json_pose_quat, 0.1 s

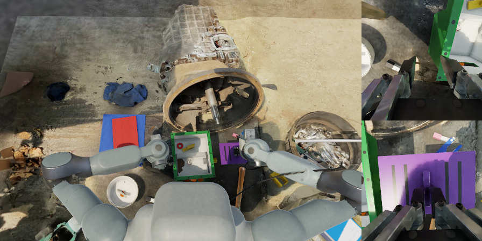R 399 -248 220, 26 5 -97, 7 -100 -4, 8. L 322 103 222, 4 -6 -100, 24 -97 7, 39. Camera 7 17 1583, 38 1 -93, 2 -100 -1
{"right": {"position": [0.399, -0.248, 0.220], "rotation": [0.022, -0.991, -0.033, -0.130], "gripper": 0.008}, "left": {"position": [0.322, 0.103, 0.222], "rotation": [0.033, 0.992, 0.120, 0.018], "gripper": 0.039}}

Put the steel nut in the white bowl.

{"right": {"gripper": 0.000}, "left": {"position": [0.330, 0.093, 0.226], "rotation": [0.036, 0.992, 0.117, 0.014], "gripper": 0.040}}
